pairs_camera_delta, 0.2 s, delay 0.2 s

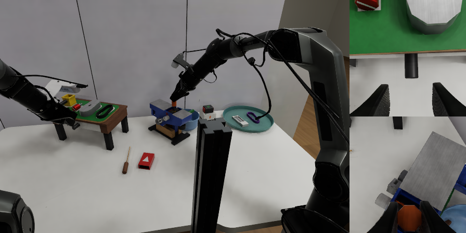R -2 -74 765, -62 59 52, 25 -48 84, 17. L -364 16 694, 15 44 88, 96 15 -24, 35. Camera 498, 0 -87 -50

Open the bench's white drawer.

R: position x=+1 y=-2 z=-1 rotation rx=+0.0 ry=+2.9 rz=+1.3 grip=-17 | L: position x=+4 y=+10 z=+19 rotation rx=-0.1 ry=+0.3 rz=+0.1 grip=+1
